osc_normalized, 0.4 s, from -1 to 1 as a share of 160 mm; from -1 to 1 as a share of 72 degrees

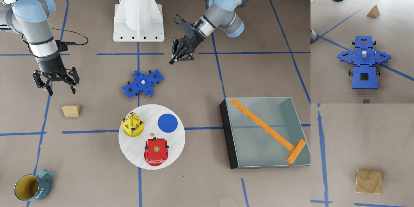R 473 -295 115, 41 4 -91, -8 100 0, 82. L 314 147 86, 35 -61 -71, -87 -49 0, 0. Camera 846 8 819, -41 7 -91, 5 100 5

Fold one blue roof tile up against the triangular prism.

[0.117, 0.006, -0.374, 0.000, 0.000, -0.030, -0.88, 0.000, 0.000, 0.000, 0.000, 0.000, 0.000, 0.99]
